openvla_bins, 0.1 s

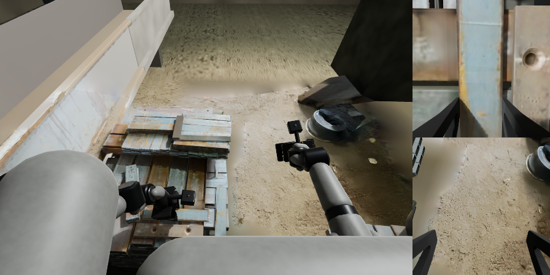R 336 42 810, 12 -8 99, 98 -16 -13, 89. L -106 263 711, 35 66 66, -4 72 -70, 42. Base. Camera 717, 0 -69 -72

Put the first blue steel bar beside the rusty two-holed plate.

128 128 128 128 128 128 253 128 128 128 129 128 127 70 128 128 128
